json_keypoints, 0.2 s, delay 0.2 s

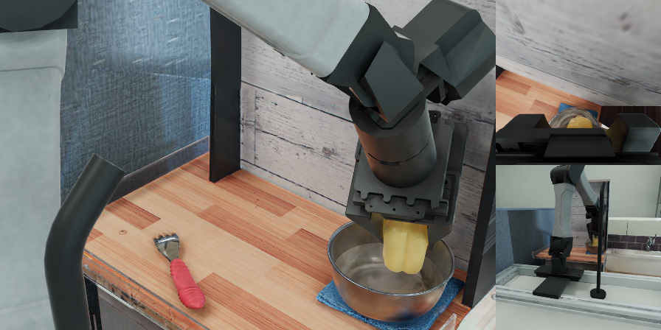R 377 -94 63, 61 14 -78, 34 -94 9, 41. Camera -150 -364 487, 64 57 -51, 67 -75 0
{"arm": {"points": [304.7, -111.2, 157.0, 366.9, -65.4, 60.2, 387.7, -122.4, 65.8]}}

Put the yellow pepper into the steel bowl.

{"arm": {"points": [300.1, -109.1, 140.6, 358.6, -66.8, 41.5, 376.0, -113.7, 44.4]}}
